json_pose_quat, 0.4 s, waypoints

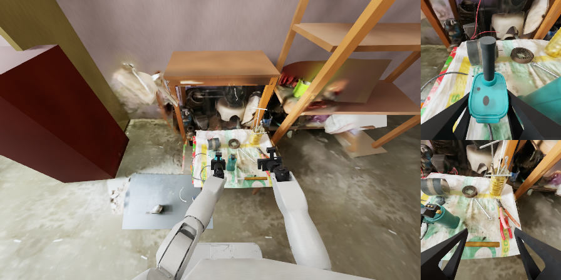R 591 -287 241, 79 -6 -62, 3 -99 13, 89. L 678 6 97, 89 -1 -46, -2 -100 0, 53. Base. Camera 161 62 968, 63 0 -78, 0 -100 0
{"right": {"position": [0.591, -0.287, 0.241], "rotation": [0.051, 0.898, 0.042, 0.435], "gripper": 0.089}, "left": {"position": [0.678, 0.006, 0.097], "rotation": [0.003, 0.856, -0.009, 0.517], "gripper": 0.053}, "base": [0.000, 0.000, 0.000]}

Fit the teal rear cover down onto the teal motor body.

{"right": {"rotation": [0.051, 0.898, 0.041, 0.435]}, "left": {"position": [0.673, 0.001, 0.240], "rotation": [0.033, 0.860, -0.071, 0.503], "gripper": 0.012}}
